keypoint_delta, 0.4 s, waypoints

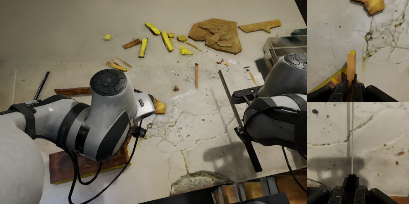R 324 675 183, 4 98 -20, 97 1 23, 17. L -84 673 201, 0 100 1, 93 0 -38, 9. Camera 772, 0 90 43, 100 0 0

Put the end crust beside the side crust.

R500500500516500504484500496 L477497544491500478508500513
